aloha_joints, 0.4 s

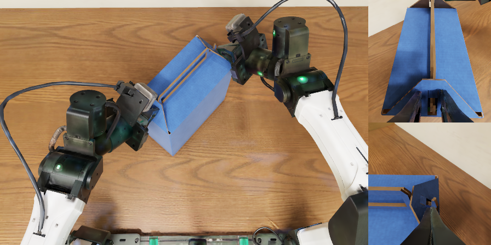R joints 14 95 77 -16 -32 -19, 446 -54 251, 56 67 -48, 76 -64 -1, 0. L joints -15 59 54 -30 23 15, 298 110 252, 63 -55 -54, -65 -76 1, 22. Camera 53 36 883, 32 0 -95, 0 -100 0
[-0.260, 1.030, 0.936, -0.517, 0.407, 0.258, 0.23, 0.243, 1.654, 1.349, -0.279, -0.552, -0.337, 0.00]

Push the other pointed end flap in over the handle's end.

[-0.159, 0.928, 0.981, -0.690, 0.475, 0.318, 0.23, 0.141, 1.621, 1.414, -0.431, -0.648, -0.421, 0.00]
